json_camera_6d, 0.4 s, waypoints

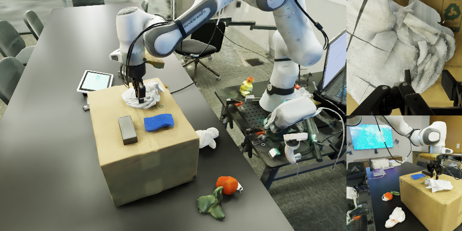R -140 -74 937, 1 77 64, 38 59 -71, 44. Camera 845, 0 -77 -64
{"arm": {"position": [-0.140, -0.074, 0.937], "rotation": [0.924, -0.250, 0.288, 0.382, 0.587, -0.714], "gripper": 0.044}}

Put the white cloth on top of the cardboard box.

{"arm": {"position": [-0.139, -0.076, 0.938], "rotation": [0.926, -0.247, 0.286, 0.378, 0.586, -0.717], "gripper": 0.045}}
